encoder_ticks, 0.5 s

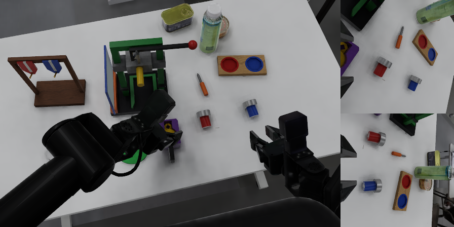R joints 19 -53 22 -123 -55 21 -32, 374 -236 117, 76 13 -64, 17 -98 0, 35. L joints -34 31 -62 -99 37 44 -6, 439 -16 95, 36 -59 -72, -86 -51 0, 53. Camera 136 32 900, 39 -6 -92, -16 -99 0
2260,1443,2304,648,1426,2287,1681,35,1657,2399,1344,926,2471,2547,1980,53

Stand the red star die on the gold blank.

2213,1423,2340,650,1472,2341,1707,36,1743,2482,1410,836,2522,2541,2075,54
